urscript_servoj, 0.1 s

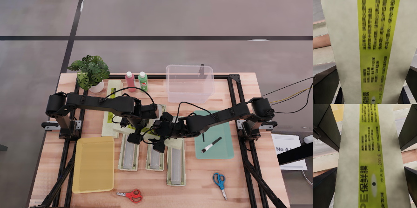R joints 9 106 73 -14 16 18, -21 32 126, 19 69 -69, 96 -28 -2, 70. L joints 2 104 85 -59 4 -163, -11 70 129, -8 -23 -97, 96 -29 -1, 70. Camera -301 16 1025, 43 0 -90, 0 -100 0
servoj([0.1524, 1.8482, 1.2777, -0.2444, 0.2862, 0.3203]) # right
rq_move(31) # right
servoj([0.0332, 1.8227, 1.4904, -1.0276, 0.0740, -2.8398]) # left
rq_move(31) # left

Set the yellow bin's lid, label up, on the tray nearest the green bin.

servoj([0.1524, 1.8472, 1.2735, -0.2381, 0.2865, 0.3192]) # right
rq_move(163) # right
rq_move(164) # left
